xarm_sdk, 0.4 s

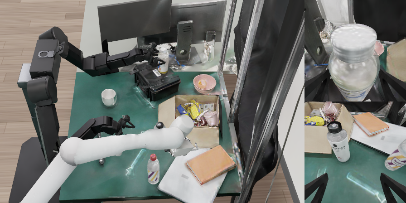R 438 -260 189, 85 0 -53, 0 -100 0, 90. L 627 309 232, 93 16 -33, 17 -99 0, 84. Camera 484 -1545 1769, 3 69 -72, 100 -4 0
right.set_servo_cartesian([437.7, -259.8, 189.1, 179.9, -58.2, 0.1])
right.set_gripper_position(765)
left.set_servo_cartesian([627.5, 309.4, 231.7, 179.6, -70.9, 10.2])
left.set_gripper_position(716)

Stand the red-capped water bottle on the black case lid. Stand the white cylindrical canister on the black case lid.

right.set_servo_cartesian([441.6, -278.6, 185.0, 179.4, -59.7, -3.8])
right.set_gripper_position(769)
left.set_servo_cartesian([601.6, 305.2, 236.4, 179.9, -70.0, 9.9])
left.set_gripper_position(783)
